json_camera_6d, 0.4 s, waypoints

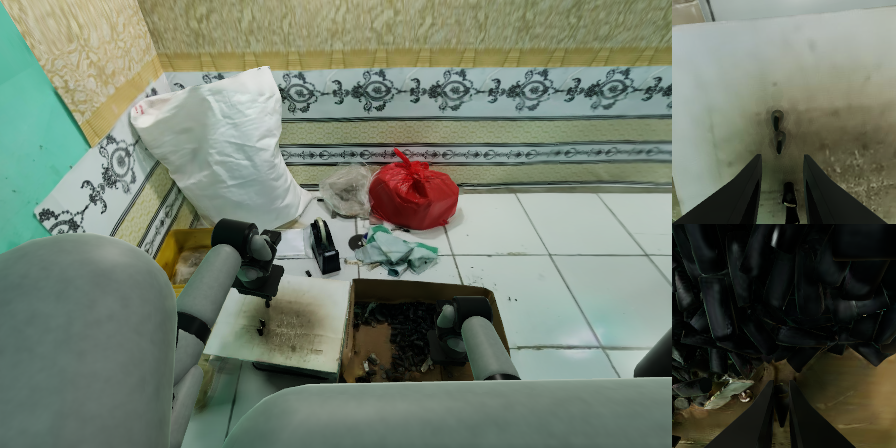R 258 324 794, 2 65 76, 100 3 -4, 9. L -160 153 754, 4 53 85, 97 17 -15, 26. Base. Camera 818, -1 -70 -71
{"right": {"position": [0.258, 0.324, 0.794], "rotation": [0.049, -0.757, 0.652, 0.999, 0.026, -0.044], "gripper": 0.009}, "left": {"position": [-0.160, 0.153, 0.754], "rotation": [0.221, -0.831, 0.510, 0.974, 0.166, -0.151], "gripper": 0.026}, "base": [0.000, 0.000, 0.000]}

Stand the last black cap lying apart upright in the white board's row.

{"right": {"position": [0.258, 0.318, 0.786], "rotation": [0.049, -0.753, 0.656, 0.999, 0.029, -0.042], "gripper": 0.007}, "left": {"position": [-0.160, 0.153, 0.754], "rotation": [0.221, -0.831, 0.510, 0.974, 0.166, -0.151], "gripper": 0.027}, "base": [0.000, 0.000, 0.000]}
